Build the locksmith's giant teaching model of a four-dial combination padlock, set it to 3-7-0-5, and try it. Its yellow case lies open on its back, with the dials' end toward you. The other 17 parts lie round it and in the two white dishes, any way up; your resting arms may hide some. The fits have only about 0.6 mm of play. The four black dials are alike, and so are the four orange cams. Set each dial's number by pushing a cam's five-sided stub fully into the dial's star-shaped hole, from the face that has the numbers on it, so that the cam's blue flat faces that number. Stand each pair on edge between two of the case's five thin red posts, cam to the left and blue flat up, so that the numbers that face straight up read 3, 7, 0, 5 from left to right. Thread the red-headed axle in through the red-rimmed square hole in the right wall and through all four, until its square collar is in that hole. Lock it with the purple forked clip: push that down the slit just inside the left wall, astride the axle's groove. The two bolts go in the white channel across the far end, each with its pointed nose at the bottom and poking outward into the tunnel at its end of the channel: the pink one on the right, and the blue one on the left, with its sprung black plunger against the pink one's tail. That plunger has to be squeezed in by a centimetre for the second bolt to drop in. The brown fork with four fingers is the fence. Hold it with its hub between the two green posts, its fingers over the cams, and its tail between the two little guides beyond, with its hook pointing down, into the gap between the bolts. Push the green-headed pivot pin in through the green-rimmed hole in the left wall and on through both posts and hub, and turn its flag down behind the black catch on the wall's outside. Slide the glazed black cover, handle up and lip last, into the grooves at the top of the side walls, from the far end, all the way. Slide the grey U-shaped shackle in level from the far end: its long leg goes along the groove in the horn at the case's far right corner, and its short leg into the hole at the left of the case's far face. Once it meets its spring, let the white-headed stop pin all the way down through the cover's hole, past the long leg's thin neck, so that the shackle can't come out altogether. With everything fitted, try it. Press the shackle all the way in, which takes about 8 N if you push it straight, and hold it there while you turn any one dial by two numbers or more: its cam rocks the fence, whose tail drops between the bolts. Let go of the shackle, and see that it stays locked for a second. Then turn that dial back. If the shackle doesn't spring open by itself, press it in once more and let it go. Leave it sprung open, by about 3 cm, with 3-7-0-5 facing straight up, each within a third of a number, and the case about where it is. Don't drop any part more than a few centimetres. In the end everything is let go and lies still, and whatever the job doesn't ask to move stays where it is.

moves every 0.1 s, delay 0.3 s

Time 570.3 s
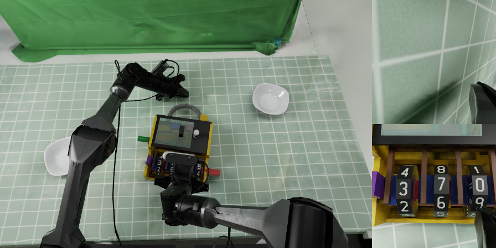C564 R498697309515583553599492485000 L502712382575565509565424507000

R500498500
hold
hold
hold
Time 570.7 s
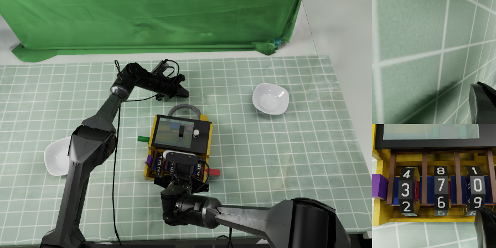C564 R498696309514584553598493484000 L502712382575565509565424507000

hold
L500500494
L499500487501500500500
L500499480
L501496479
L504495481502501499500
L508496481501503499500
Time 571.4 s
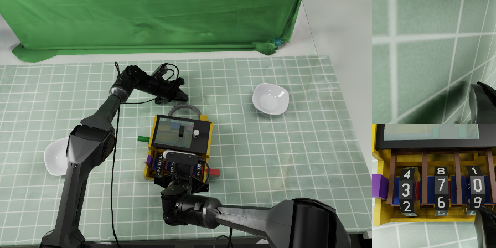C564 R498696309514584553598494484000 L500714377575566507566425508000

L511498482499504499500
L514501477497506499500
L516503473496508498500
L518504469495510499500
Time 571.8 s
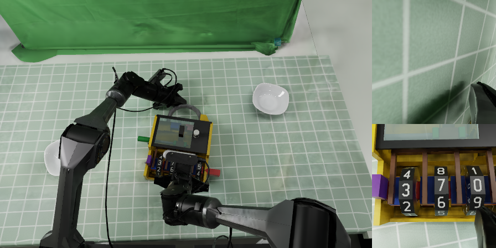C564 R498696309514584553598494484000 L499713374575566509566425507000

L520505464494511499500
L522506461492512499500
L522506461492512499500
L523506460492513499500
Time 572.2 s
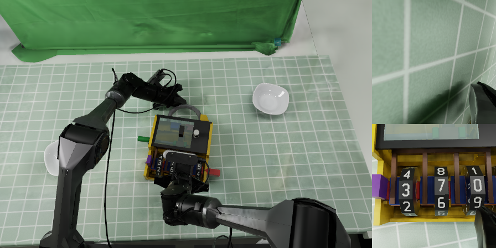C564 R498696309514584553598494484000 L499713373575566510565425507000

L524507457492513499500
L525508455491514499500
L525508456491514499500
L526508454491515499500
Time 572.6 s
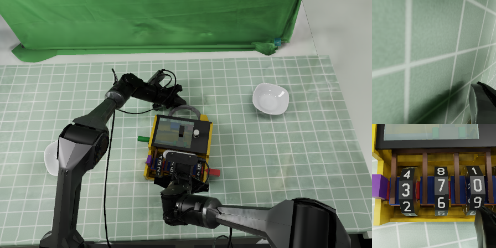C564 R498696309514584553598494484000 L499713372575566510565425507000

L527509451490516499500
L527509451490516499500
L527509451490515499500
L527509451490515499500
L527509451490516499500
L527508452490516498500
L527508451490516498500
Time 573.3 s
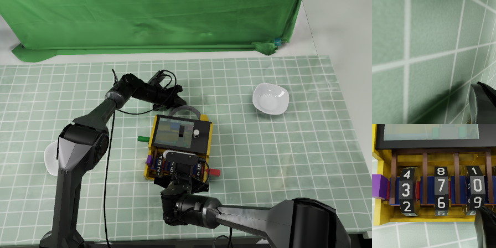C564 R498696309514584553598494484000 L499713372575566510565425508000

L527509451490516499500
L527509451490516499500
L527509451490516499500
L527509451490516499500
L527509451490516499500
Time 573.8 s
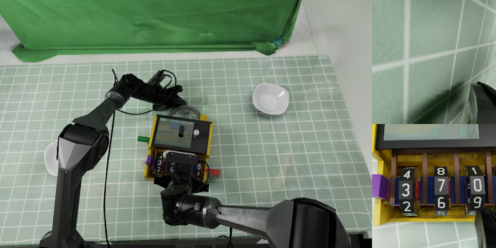C564 R498696309514584553598494484000 L499713372575566510565425507000

L523507459491513499500
L519505467493511499500
L514503476495508499500
L510500486497505499500
L507498496499503499500
L505497504500502499500
L505497504
L506499506499502499500
L506499507
L506499508
L506500505498502500500
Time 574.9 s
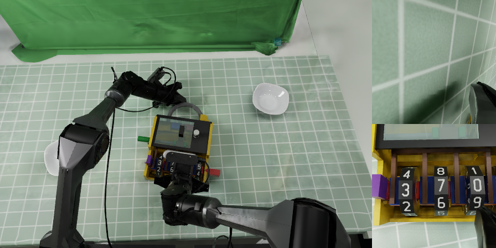C564 R498696309514584553598494484000 L499712376575565512565424506000

L506501504
L505501506
L505501507
L505500507
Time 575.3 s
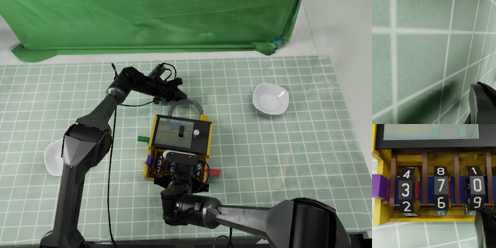C564 R498696309514584553598494484000 L500712379575565511564424507000

L504500507
L503500504
L503501501
L502501499
